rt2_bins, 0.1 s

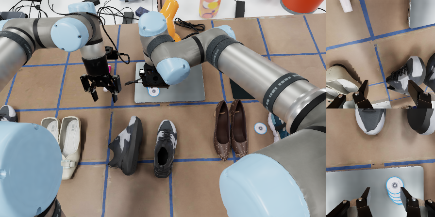R 591 30 98, -1 0 -100, 6 100 0, 57. L 517 230 131, -52 -3 -85, -17 -98 14, 74. Camera 161 -1 815, 42 3 -91, -2 -100 -4

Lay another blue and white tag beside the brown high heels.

0 128 129 122 128 128 130 90 128 128 128 128 128 128 41
